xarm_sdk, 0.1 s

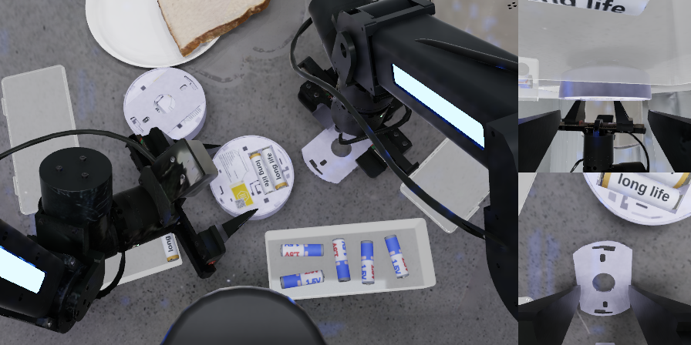R 422 -110 13, 0 0 -100, 78 62 0, 54. L 358 29 59, 43 -79 -43, 87 48 -1, 82. Camera 158 -4 719, 30 0 -95, -2 -100 0
right.set_servo_cartesian([421.6, -110.2, 12.6, 180.0, 0.0, 128.4])
right.set_gripper_position(551)
left.set_servo_cartesian([357.8, 28.8, 58.6, -179.0, 64.5, 119.9])
left.set_gripper_position(840)

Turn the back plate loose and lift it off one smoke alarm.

right.set_servo_cartesian([420.6, -111.1, 10.3, 180.3, 0.0, 128.5])
right.set_gripper_position(440)
left.set_gripper_position(838)
